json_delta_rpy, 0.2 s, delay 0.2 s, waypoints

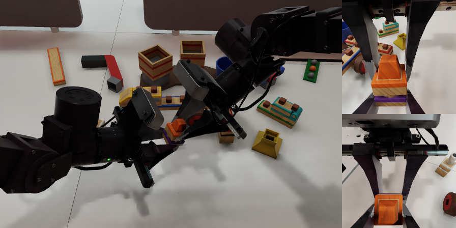R 260 13 132, -35 74 -57, 91 41 -2, 31. L 250 34 106, 37 -85 -37, -92 -39 -2, 31. Camera -74 40 533, 68 -2 -74, 0 -100 2

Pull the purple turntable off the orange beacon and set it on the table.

{"right": {"position": {"x": 0.0, "y": 0.0, "z": 12.0}, "rotation": {"roll": 1.1, "pitch": -0.2, "yaw": -0.3}, "grip": 0.00}, "left": {"position": {"x": -6.0, "y": 12.0, "z": -24.0}, "rotation": {"roll": 4.9, "pitch": 4.2, "yaw": 2.4}, "grip": 0.00}}
